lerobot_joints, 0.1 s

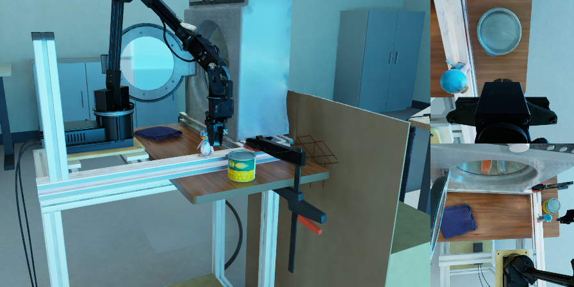R joints -49 9 32 0 48 -50, 178 -209 101, 1 -1 -100, 0 -100 1, 0. Camera -184 -992 355, 40 87 -29, 91 -42 1
{"j1.pos": -49.3, "j2.pos": 9.2, "j3.pos": 31.8, "j4.pos": 0.2, "j5.pos": 48.2, "j6.pos": -49.9, "grip.pos": 0}

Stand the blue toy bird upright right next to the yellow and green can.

{"j1.pos": -49.2, "j2.pos": 7.8, "j3.pos": 32.4, "j4.pos": 0.2, "j5.pos": 49.7, "j6.pos": -49.4, "grip.pos": 79}
